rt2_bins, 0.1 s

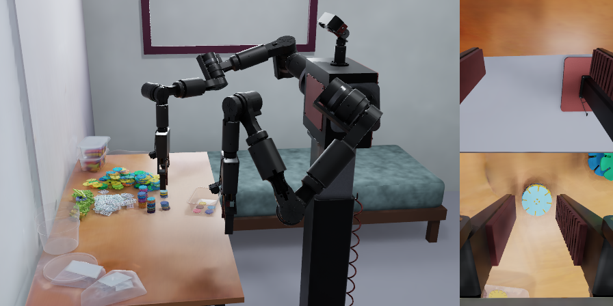R 577 -79 55, 2 0 -100, -14 -99 0, 36. L 383 458 146, 4 -1 -100, 0 -100 1, 86. Camera 514 1776 855, -10 -93 -34, -99 11 0

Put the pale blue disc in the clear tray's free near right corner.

0 128 127 126 128 128 128 141 128 128 128 128 128 128 0
